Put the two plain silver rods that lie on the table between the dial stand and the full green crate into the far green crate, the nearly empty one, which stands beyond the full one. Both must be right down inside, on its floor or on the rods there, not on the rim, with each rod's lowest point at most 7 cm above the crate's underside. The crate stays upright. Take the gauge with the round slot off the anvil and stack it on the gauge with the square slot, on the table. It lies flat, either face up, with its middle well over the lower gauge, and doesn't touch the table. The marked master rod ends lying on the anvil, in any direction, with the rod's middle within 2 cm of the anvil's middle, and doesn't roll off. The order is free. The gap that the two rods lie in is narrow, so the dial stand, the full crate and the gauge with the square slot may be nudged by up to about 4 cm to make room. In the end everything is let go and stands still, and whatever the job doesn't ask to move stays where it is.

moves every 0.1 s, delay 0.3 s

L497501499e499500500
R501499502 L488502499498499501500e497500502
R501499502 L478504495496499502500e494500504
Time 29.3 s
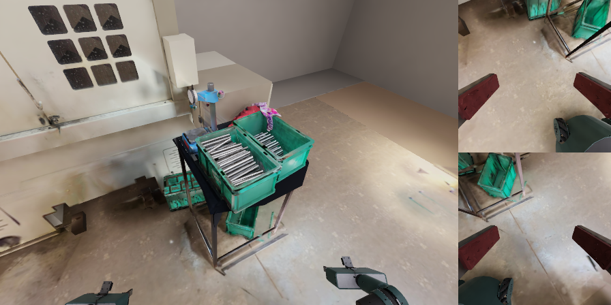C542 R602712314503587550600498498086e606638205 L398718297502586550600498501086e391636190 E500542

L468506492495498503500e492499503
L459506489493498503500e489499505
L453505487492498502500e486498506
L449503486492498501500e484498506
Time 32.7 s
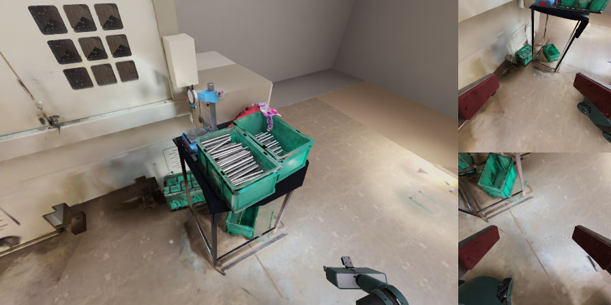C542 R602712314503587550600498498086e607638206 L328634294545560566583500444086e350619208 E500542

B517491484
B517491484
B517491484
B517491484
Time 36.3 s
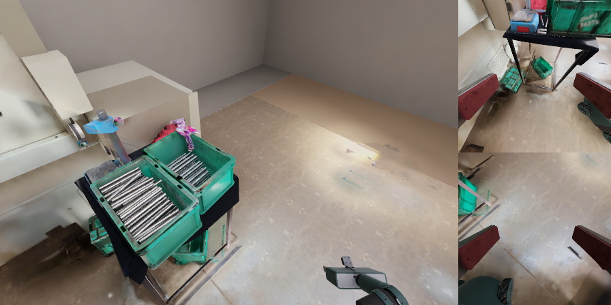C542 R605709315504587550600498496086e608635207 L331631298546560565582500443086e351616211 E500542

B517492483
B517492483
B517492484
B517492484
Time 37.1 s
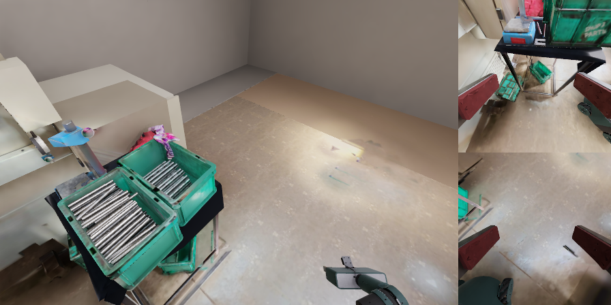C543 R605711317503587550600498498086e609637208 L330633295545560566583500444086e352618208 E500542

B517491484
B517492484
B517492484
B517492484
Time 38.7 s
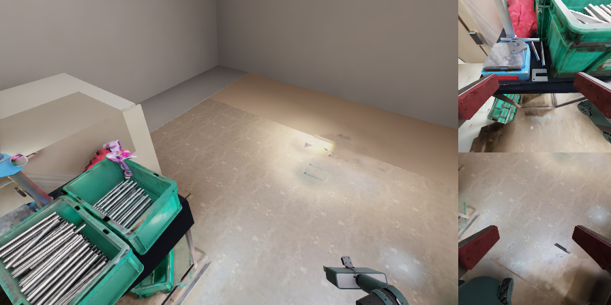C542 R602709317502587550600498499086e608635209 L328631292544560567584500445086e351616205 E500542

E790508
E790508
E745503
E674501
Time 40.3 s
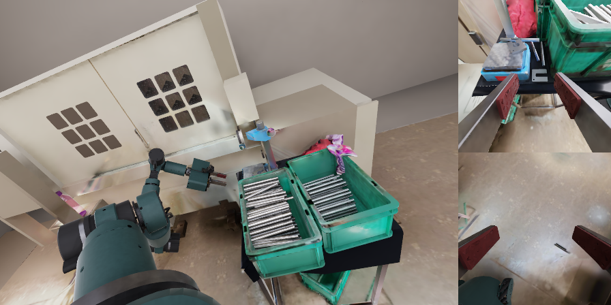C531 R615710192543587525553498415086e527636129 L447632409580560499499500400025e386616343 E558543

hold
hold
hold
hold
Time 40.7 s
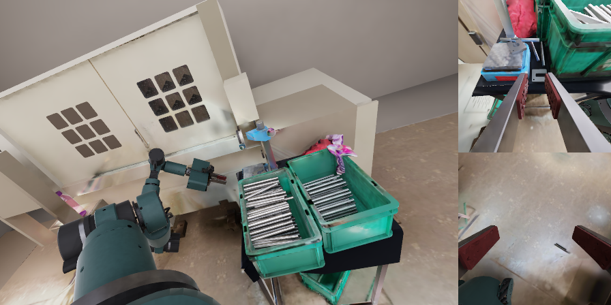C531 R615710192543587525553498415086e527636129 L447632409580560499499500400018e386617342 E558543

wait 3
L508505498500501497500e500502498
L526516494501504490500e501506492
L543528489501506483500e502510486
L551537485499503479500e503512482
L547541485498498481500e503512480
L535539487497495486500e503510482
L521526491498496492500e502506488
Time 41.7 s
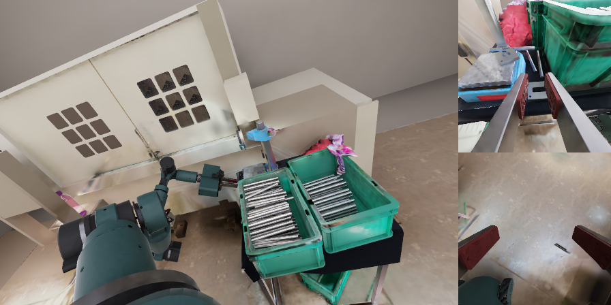C531 R615710192543587525553498415086e527636129 L466645404593537495493502400018e387621337 E558543

L507510496499498497500e501502495
L501502499
hold
hold
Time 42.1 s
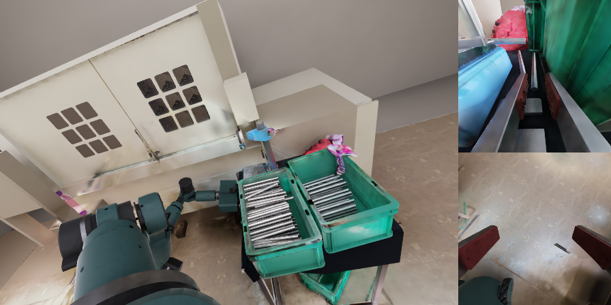C531 R615710192543587525553498415086e527636129 L474654401596527498498500400018e388623332 E558543

hold
L503500501
L505502501
L505502501
L504502501
L503503501
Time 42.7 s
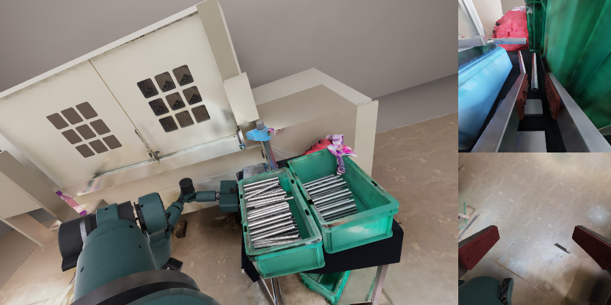C531 R615710192543587525553498415086e527636129 L474654401596527498498500400018e388623332 E558543

L503503500
L502503500
L502502500
L502502500
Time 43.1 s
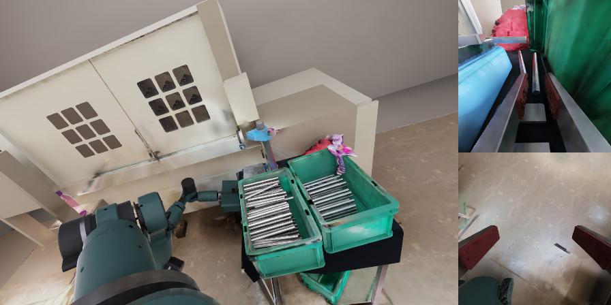C531 R615710192543587525553498415086e527636129 L476655402596527498498500400018e389624333 E558543

L502502501
L501502501
L501502500
L501502500
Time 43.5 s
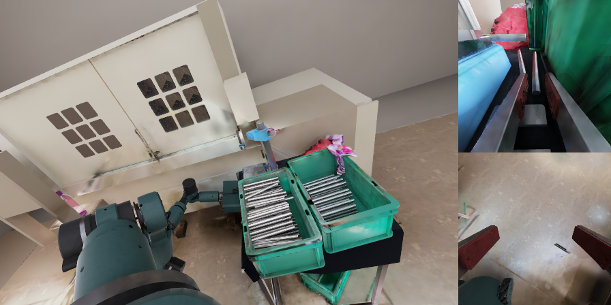C531 R615710192543587525553498415086e527636129 L476656402596527498498500400018e389624333 E558543

L500502500
L500502500
L501502500
L501502500
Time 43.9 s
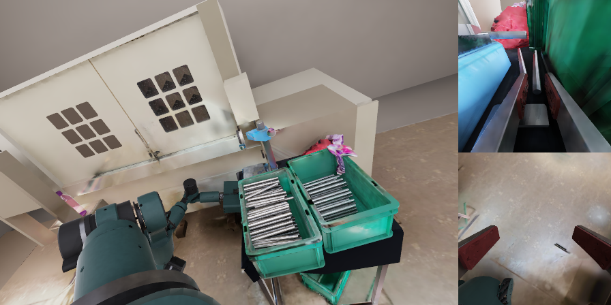C531 R615710192543587525553498415086e527636129 L477657402596527498498500400018e390624333 E558543

L501502500
L501503500
L500503500
hold
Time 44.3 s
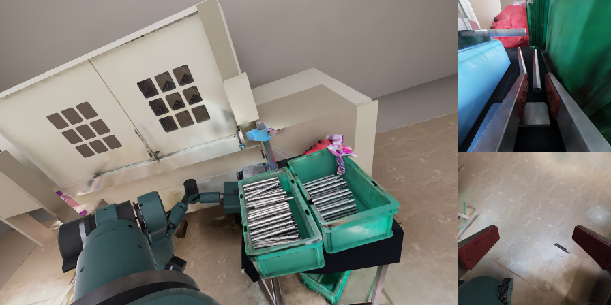C531 R615710192543587525553498415086e527636129 L477658402596527498498500400018e390624333 E558543

hold
hold
hold
hold
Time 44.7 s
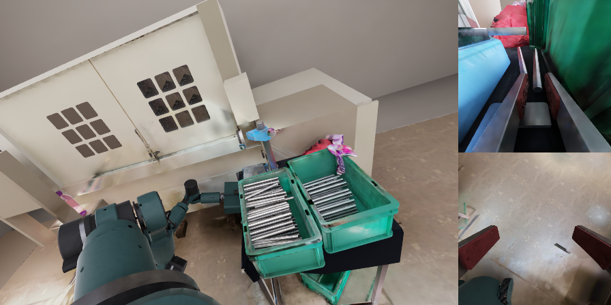C531 R615710192543587525553498415086e527636129 L477658402596527498498500400017e391624334 E558543

L500500500500500500482
L501500500500500500482
L501500500500500500490
L500500500500500500490
L500500500500500500490
hold
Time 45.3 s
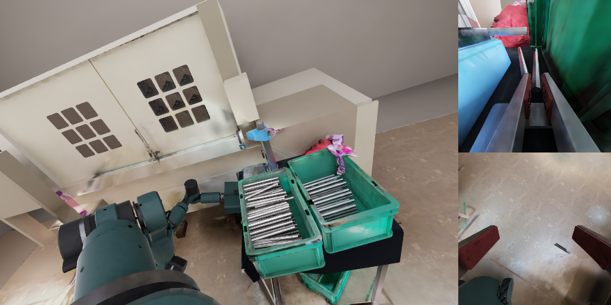C531 R615710192543587525553498415086e527636129 L477658402596527499498500400010e390624333 E558543

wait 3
L499494500
L497488500
L496487499
L495488500
L494488500
L494487500
L494487500
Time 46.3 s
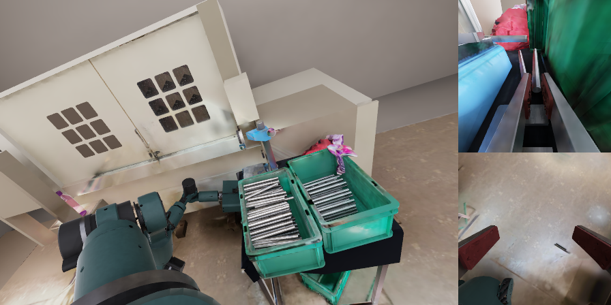C531 R615710192543587525553498415086e527636129 L475653402596527499499500400010e388623333 E558543

L495487500
L497493500
hold
hold
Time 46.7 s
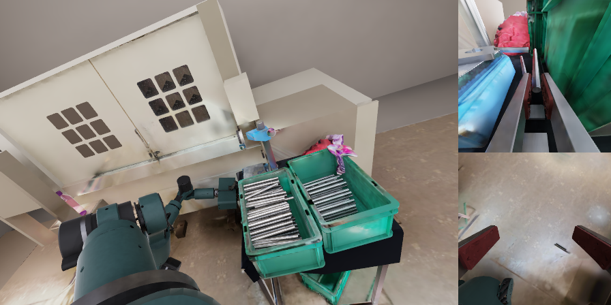C531 R615710192543587525553498415086e527636129 L473648402596527499499500400010e386622332 E558543

hold
L499492502e497497503
L495473509503500502491e488490508
L494449513506501504491e479480515
L499428508508503505491e472470522
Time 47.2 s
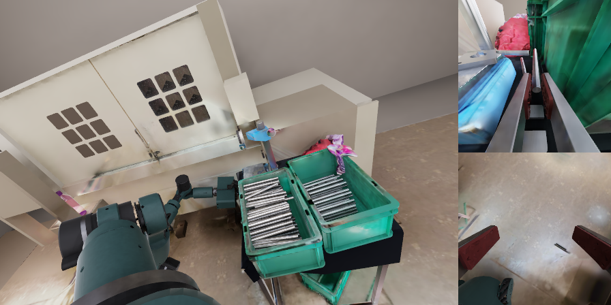C531 R615710192543587525553498415086e527636129 L472645403596528499498501400010e383619335 E558543

L508417495509505506491e469461526
L521415474509509507490e471455529
L531424452508512507491e477452530
L535440433506515508491e484451530
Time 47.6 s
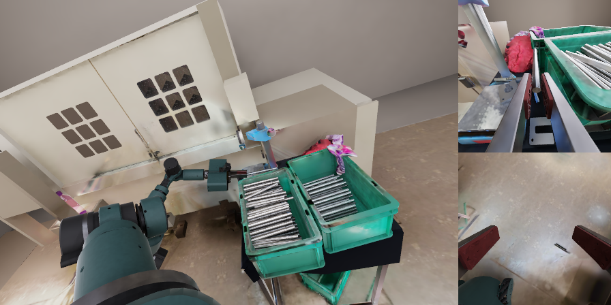C531 R615710192543587525553498415086e527636129 L473618404594533498494510401010e375609342 E558543

L533458423504516509491e492455529
L526476424502515508491e498462524
L517489437501512507491e501471518
L508497461501507505491e502483511
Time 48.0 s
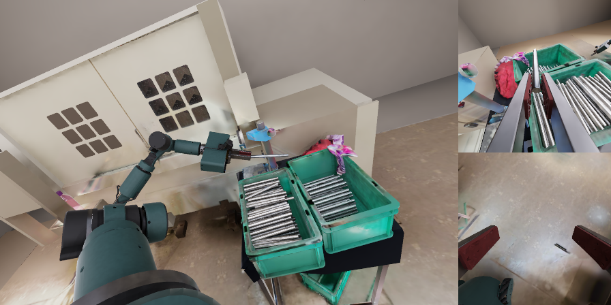C531 R615710192543587525553498415086e527636129 L487589373587546480470516406010e368589355 E558543

L502500486501503502491e500494503
hold
hold
hold
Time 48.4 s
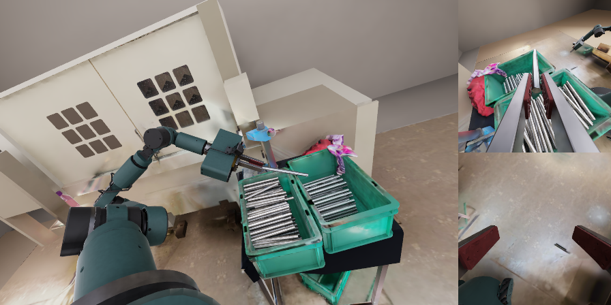C531 R615710192543587525553498415086e527636129 L490587359582551473461515409010e368581360 E558543

hold
L500501502500499501491e500499500
L499506509501497503491e499493502
L498511517502494507491e499486505
L497516524503492511491e501479509
L498518529505491512491e503474512
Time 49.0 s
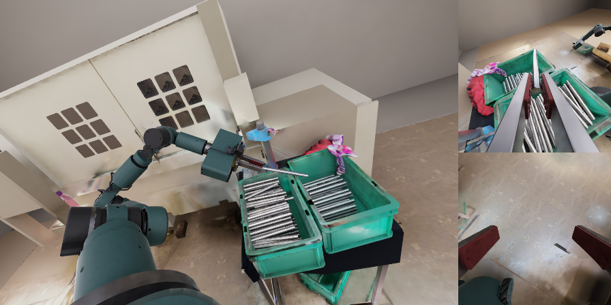C531 R615710192543587525553498415086e527636129 L490589362581554476463515408010e368578361 E558543

L500519530505490513491e507473515
L504519530506490513491e513473518
L510517528506491512491e519474521
L516517524505491510491e525479522
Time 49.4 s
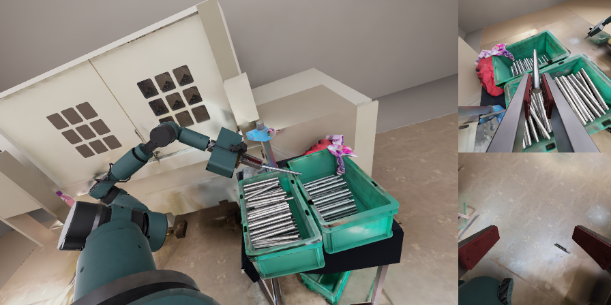C531 R615710192543587525553498415086e527636129 L490596375572569492475516405010e371569366 E558543

L524517516505492507491e530487522
L531516509503494504491e534494521
L537516502501495501491e537503520
L539522492498495499491e537514516
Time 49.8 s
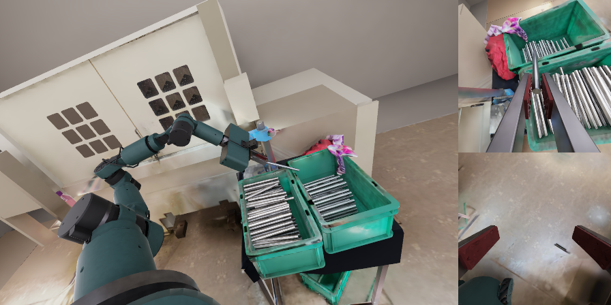C531 R615710192543587525553498415086e527636129 L496602384563577507485520403010e380562374 E558543

L540524485495495498491e536521512
L538523482493495496491e533526508
L534522479492495495491e527529503
L529521479491495495491e523530500
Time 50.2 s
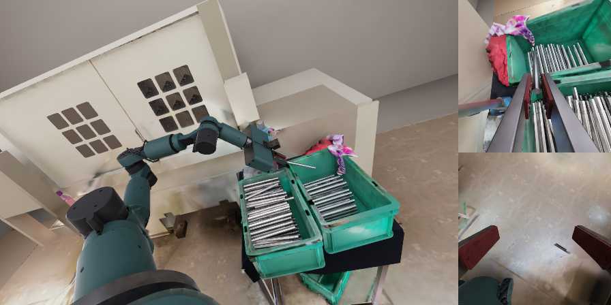C531 R615710192543587525553498415086e527636129 L513609382564576511495518402010e394566380 E558543

L523519482492495496491e518529497
L517516485492496497491e513525495
L512512488494497497491e508519496
L507508493497498498491e504511497
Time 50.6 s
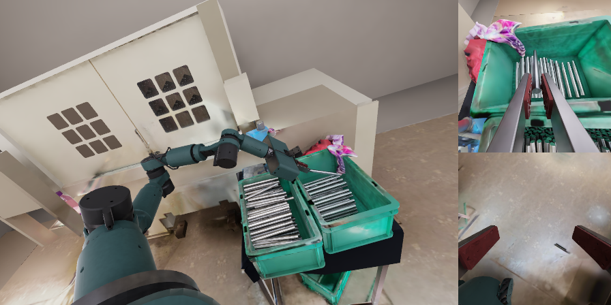C531 R615710192543587525553498415086e527636129 L526617374569572507504506400010e404577381 E558543

L502503497e502504499
hold
hold
hold
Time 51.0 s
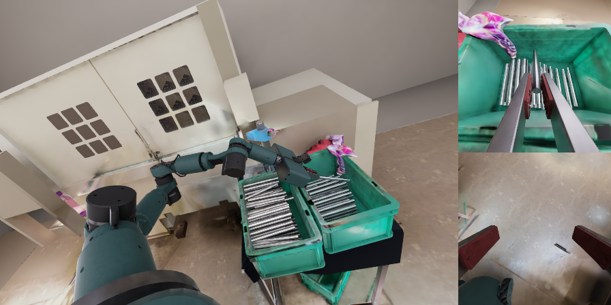C531 R615710192543587525553498415086e527636129 L529620371570571505507500400010e407583379 E558543

hold
L501505500499500501491
L502511501
L502512501500500501491
L501512501500500502491
L501511501
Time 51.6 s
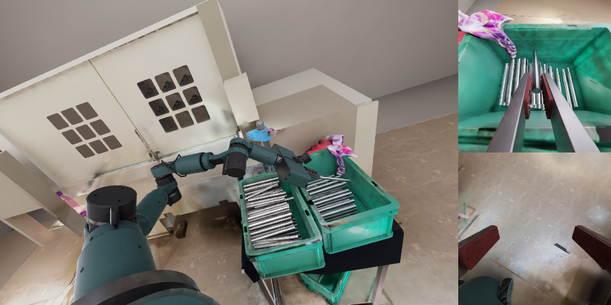C531 R615710192543587525553498415086e527636129 L530623371570572505508499400010e408584379 E558543

L502512500500500502491
L502512500
L502511501500500502491
L501507500
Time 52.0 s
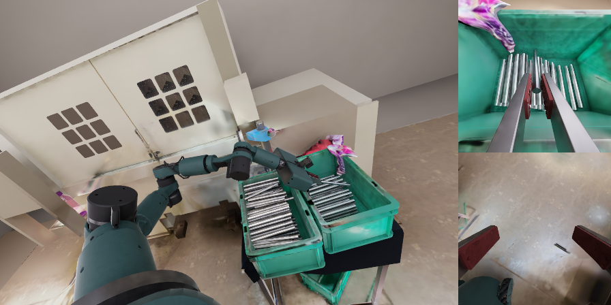C531 R615710192543587525553498415086e527636129 L530628372568574505508499400010e409585379 E558543

L499506499500500502491
L498509500500500503490
L499507501
L499507500499500505490
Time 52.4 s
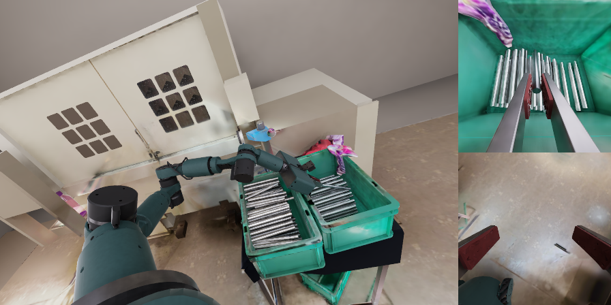C531 R615710192543587525553498415086e527636129 L531631372566575505508499400010e411586379 E558543

L497508500499500508491
L498505500500500507490
L499505500499500509490
L499506500499500511490
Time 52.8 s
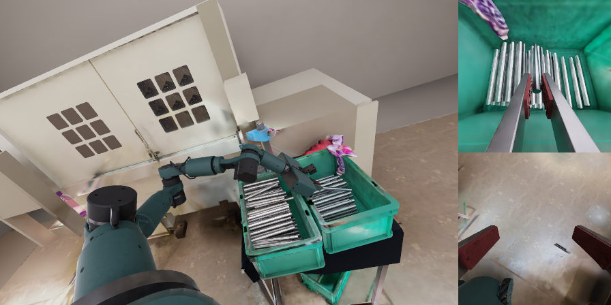C531 R615710191543587525553498415086e527636129 L530635371560580504508499400010e415586379 E558543

L500504499499500511490
L499504499499500511490
L500501499499500507490
L500502500499500505490
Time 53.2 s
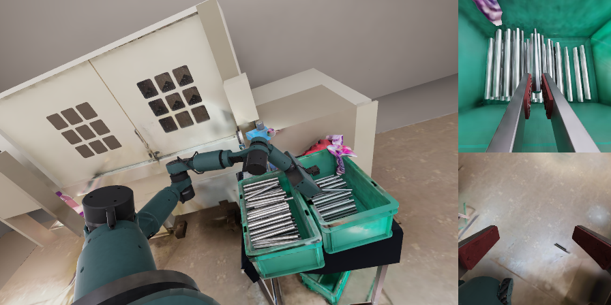C531 R615710192543587525553498415086e527636129 L529637371547588503508500400010e423584380 E558543

L500503500499500505491
L499503500499500505490
L499503500500500505490
L499503500500500505490
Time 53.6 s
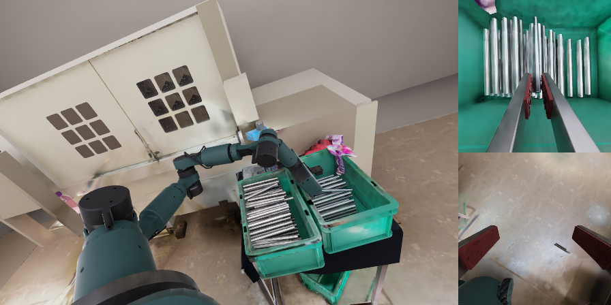C531 R615710192543587525553498415086e527636129 L529638371538593502508499400010e430582380 E558543

L500503500500500503490
L500502500500500502490
L499503500499500503490
L499503500
